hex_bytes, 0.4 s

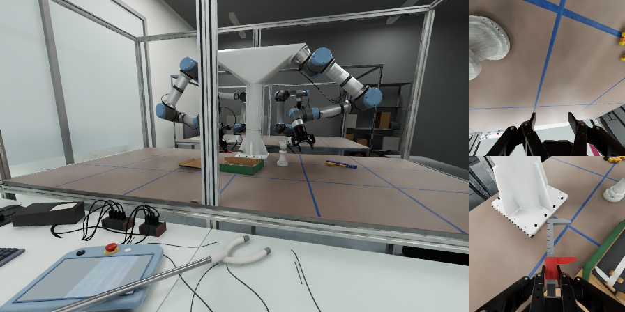R -69 258 1510, 34 93 15, 40 0 -92, 26. L 451 208 1237, 11 74 -66, 99 -15 -1, 75. Camera 341, 0 20 98, 100 0 0

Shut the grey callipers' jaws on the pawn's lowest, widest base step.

8017F97FC800800800FFE80180480280080080026A
